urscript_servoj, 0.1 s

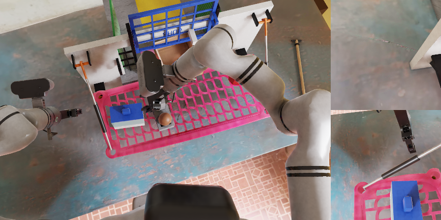R joints 93 90 -124 -49 -73 -80 -231, 357 94 278, -9 49 -87, 98 18 0, 37. L joints -21 -47 116 112 109 63 129, 344 352 177, 35 0 -93, 13 -99 5, 49. Camera 117 27 992, 29 1 -96, 3 -100 0
servoj([1.6171, 1.5753, -2.1726, -0.8578, -1.2707, -1.3912, -4.0290]) # right
rq_move(107) # right
servoj([-0.3674, -0.8266, 2.0312, 1.9540, 1.8994, 1.1040, 2.2470]) # left
rq_move(60) # left

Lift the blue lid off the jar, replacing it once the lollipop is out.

servoj([1.6349, 1.6296, -2.1833, -0.8334, -1.2891, -1.3541, -4.0184]) # right
rq_move(104) # right
rq_move(56) # left
